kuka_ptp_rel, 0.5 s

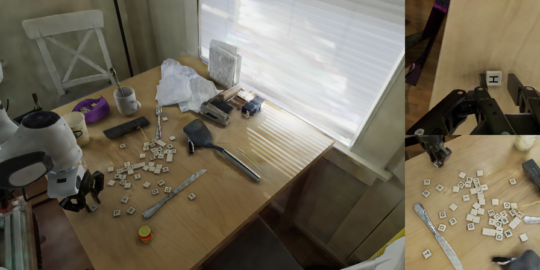R joints 34 19 6 -167 27 187 77, 255 168 21, 1 0 -100, 89 46 0, 32. Camera 352 -373 732, 33 63 -70, 88 -48 -1

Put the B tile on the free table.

PTP_REL {A1 -4.84, A2 -0.16, A3 -6.83, A4 4.31, A5 -3.76, A6 -4.55, A7 -9.75}
GRIP(32.2)
